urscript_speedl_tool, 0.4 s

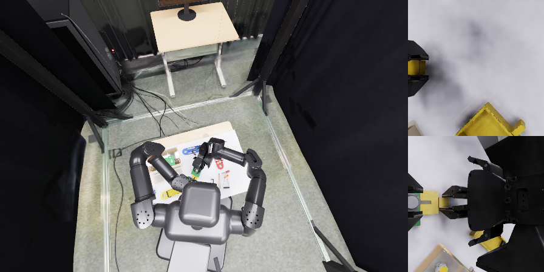R -31 1194 217, -27 76 -59, -91 0 42, 21. L -65 1251 144, 9 98 19, -91 0 42, 19. Camera 1294, 2 92 38, 100 -2 0

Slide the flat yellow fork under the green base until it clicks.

speedl(in_tool([-0.001, -0.001, 0.002, 0.00, 0.00, 0.00]), a=5) # right
rq_move(255) # right
speedl(in_tool([-0.033, 0.001, 0.007, 0.00, 0.00, 0.00]), a=5) # left
rq_move(223) # left
